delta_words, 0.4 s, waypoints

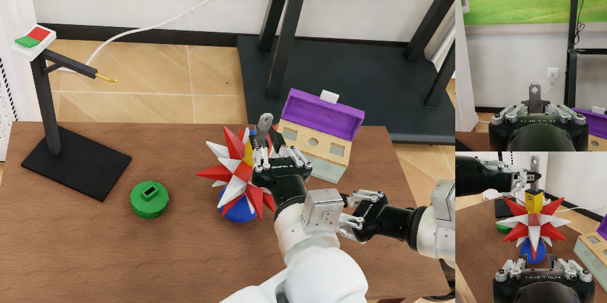R 270 696 439, -66 55 50, 59 -2 81, 34. L 157 597 512, -19 17 97, 98 0 19, 20. Camera 1130, 13 79 60, 99 -16 0

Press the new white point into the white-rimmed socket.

R right 4 down 1 away 11 tipnear 1 cw 4 close 5 L right 1 down 3 near 1 tipnear 1 close 20
